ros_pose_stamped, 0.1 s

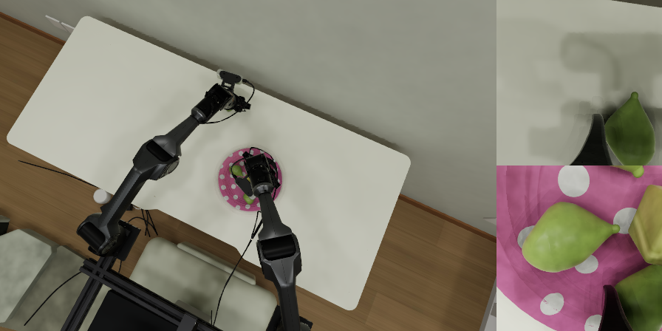R 407 -18 25, 13 -8 -99, 31 95 -3, 35. L 590 206 26, 32 5 -94, 17 -99 0, 59. Camera 234 -54 1097, 16 8 -98, 46 -89 0
right_pose: {position: {x: 0.4072, y: -0.0178, z: 0.0246}, orientation: {x: 0.158, y: 0.985, z: -0.028, w: 0.070}}
right_gripper: {position: 0.0353}
left_pose: {position: {x: 0.5895, y: 0.2057, z: 0.0259}, orientation: {x: -0.982, y: -0.084, z: -0.166, w: 0.012}}
left_gripper: {position: 0.0589}

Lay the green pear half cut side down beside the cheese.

right_pose: {position: {x: 0.4068, y: -0.0236, z: 0.0218}, orientation: {x: 0.169, y: 0.983, z: -0.034, w: 0.066}}
right_gripper: {position: 0.0288}
left_pose: {position: {x: 0.5860, y: 0.2091, z: 0.0185}, orientation: {x: -0.984, y: -0.088, z: -0.152, w: 0.013}}
left_gripper: {position: 0.0581}
